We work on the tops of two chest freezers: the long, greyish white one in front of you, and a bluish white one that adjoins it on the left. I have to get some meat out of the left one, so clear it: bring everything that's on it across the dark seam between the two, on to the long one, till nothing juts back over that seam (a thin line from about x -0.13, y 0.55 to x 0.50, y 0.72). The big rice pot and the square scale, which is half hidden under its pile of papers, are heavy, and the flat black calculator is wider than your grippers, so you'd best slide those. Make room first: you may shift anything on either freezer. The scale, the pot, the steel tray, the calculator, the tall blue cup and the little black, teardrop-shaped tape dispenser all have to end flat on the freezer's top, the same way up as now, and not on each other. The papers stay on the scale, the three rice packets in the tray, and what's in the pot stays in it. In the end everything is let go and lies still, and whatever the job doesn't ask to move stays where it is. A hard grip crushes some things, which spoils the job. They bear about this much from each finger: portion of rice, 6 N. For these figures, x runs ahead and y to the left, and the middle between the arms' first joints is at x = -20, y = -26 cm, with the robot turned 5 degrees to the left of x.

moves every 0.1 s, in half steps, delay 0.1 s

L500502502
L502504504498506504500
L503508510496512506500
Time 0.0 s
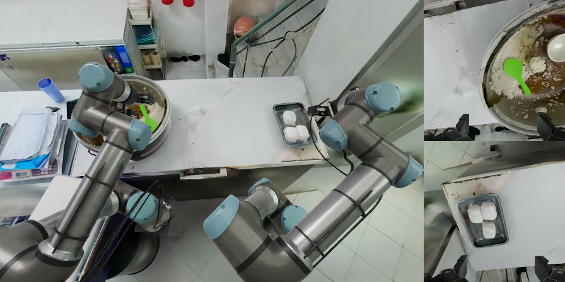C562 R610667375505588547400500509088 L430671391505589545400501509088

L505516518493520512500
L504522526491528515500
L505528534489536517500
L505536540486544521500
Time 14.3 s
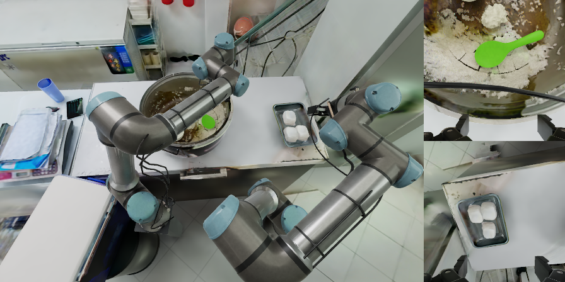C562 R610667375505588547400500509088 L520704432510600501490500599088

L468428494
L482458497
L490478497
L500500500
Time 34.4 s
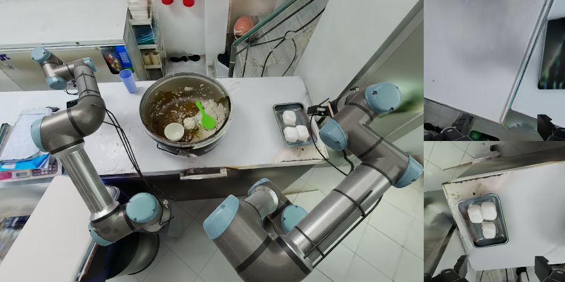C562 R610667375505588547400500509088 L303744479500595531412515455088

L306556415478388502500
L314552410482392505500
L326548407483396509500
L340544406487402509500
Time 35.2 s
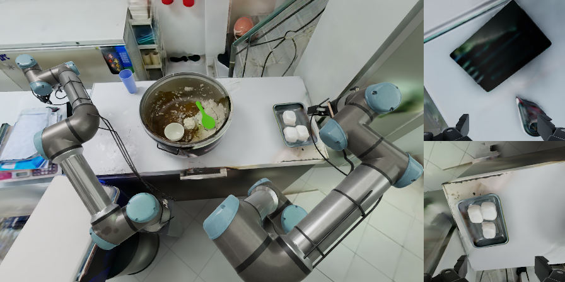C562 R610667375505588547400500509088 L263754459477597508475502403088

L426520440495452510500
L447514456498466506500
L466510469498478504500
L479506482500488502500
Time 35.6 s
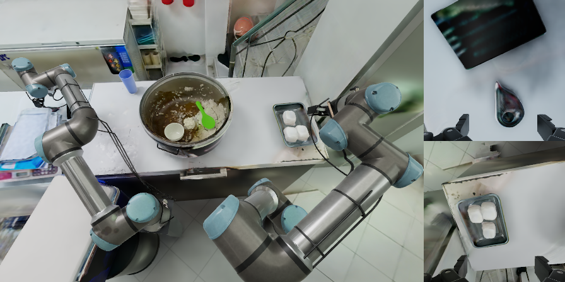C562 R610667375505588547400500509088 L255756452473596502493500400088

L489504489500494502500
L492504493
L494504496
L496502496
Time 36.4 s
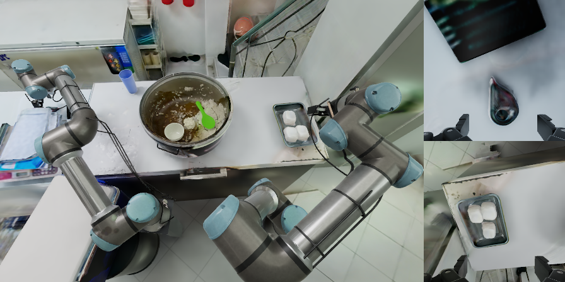C562 R610667375505588547400500509088 L253758451472596501496500400088

L500494502
L500496502
hold
hold
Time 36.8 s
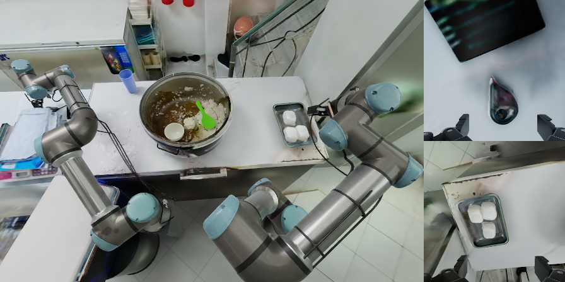C562 R610667375505588547400500509088 L253757451472596501496500400088

hold
hold
hold
L500506500
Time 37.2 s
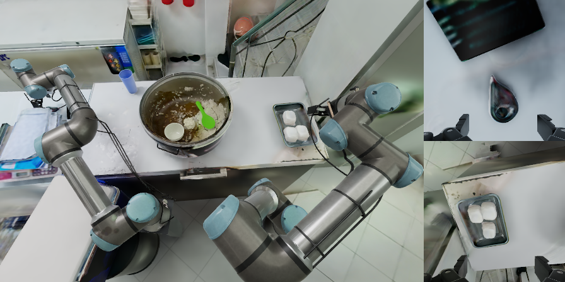C562 R610667375505588547400500509088 L253756451472596502496500400088

L500506500
L500506500
L496518498498500498491
L492526497500502498491
L488534495500502500491
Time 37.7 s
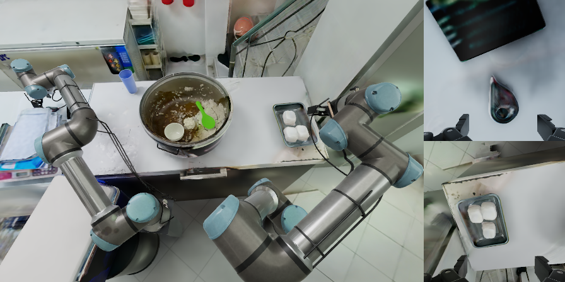C562 R610667375505588547400500509088 L253758451472596501496500400088

L484540495500504500490
L484538495
L486542495500502500494
L486544497500502500494
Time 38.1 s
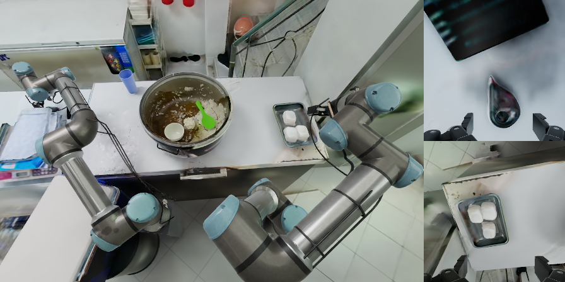C562 R610667375505588547400500509088 L252762450472596502494500400079

L486544497500500500494
L486544499
L486542499
L488530499500500500460
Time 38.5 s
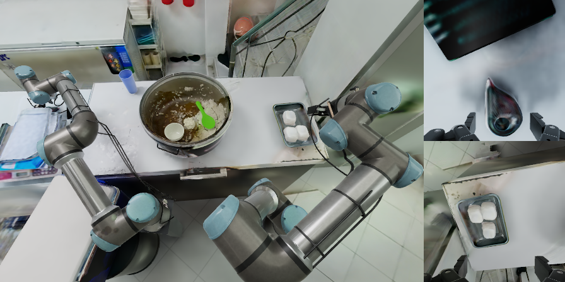C562 R610667375505588547400500509088 L250768450473596502494500400073

L492520499500500500460
L494510500500500500460
L496504500
L498500500500500500460
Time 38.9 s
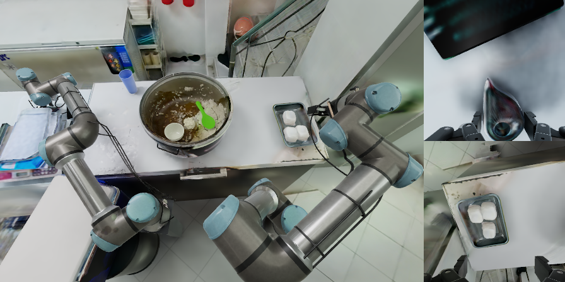C562 R610667375505588547400500509088 L249770450473596502494500400054

L498500498500500500460
L498500498500500500460
L498500498500500500460
hold
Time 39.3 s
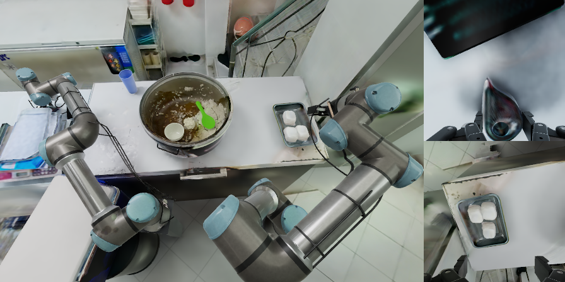C562 R610667375505588547400500509088 L249770450473596501494500400054

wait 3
L513460509
L527420518
L527422518
L523426520
L513448513
L507468509
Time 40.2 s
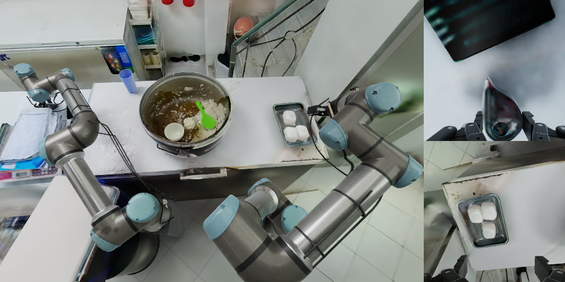C562 R610667375505588547400500509088 L252763452473596501494499400054

L504476506
L504482506
L502486504
L502490504
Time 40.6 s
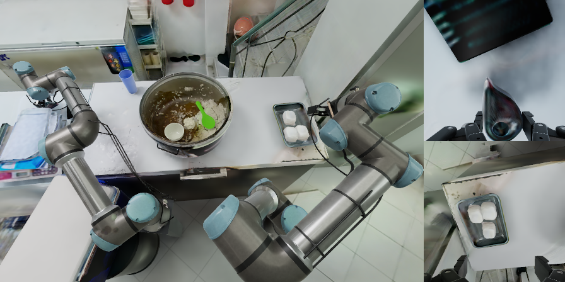C562 R610667375505588547400500509088 L252761452473596501494500400054

L500496502
hold
L500504498
L500504498
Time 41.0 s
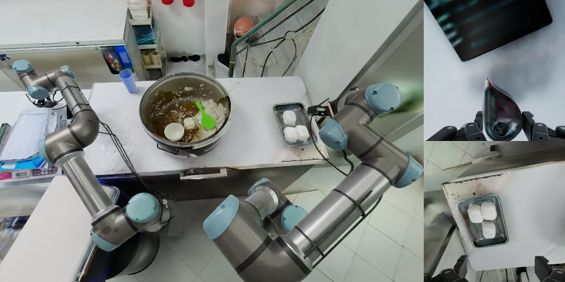C562 R610667375505588547400500509088 L252760453472596502494500400054

L500504498
L500504498
hold
hold
hold
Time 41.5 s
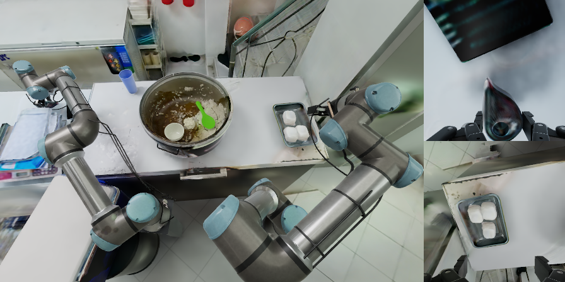C562 R610667375505588547400500509088 L253760452473596502494500400054

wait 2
L517500515
L564504557500496500490
L634508614500494498490
L716514670500490498490
L692512647500490498490
L742516666500488500490
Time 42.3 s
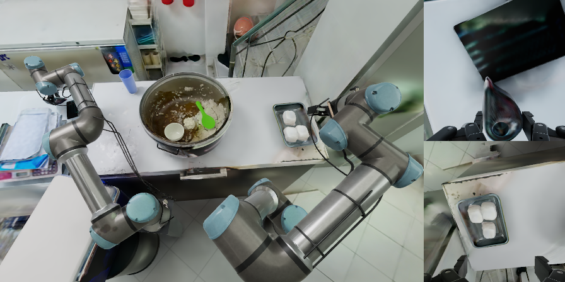C562 R610667375505588547400500509088 L269761467473596501497500400054

L684512620500492500490
L729514633500490500490
L675510599500492500490
L709512608500492502490
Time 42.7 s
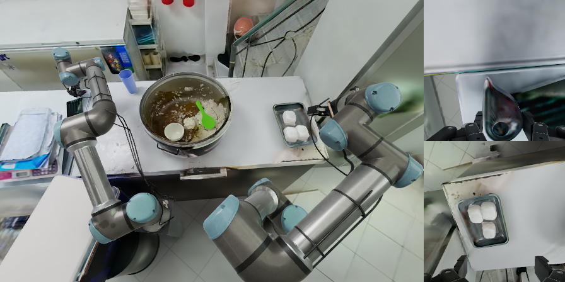C562 R610667375505588547400500509088 L294763482473596500501500400054

L715512602500492502490
L692510584500492502490
L644508561
L590504537
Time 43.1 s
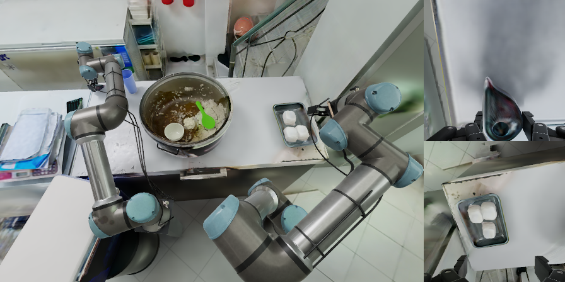C562 R610667375505588547400500509088 L319764494473596499504500400054

L549502520
L523502510
L512502505
L506502502
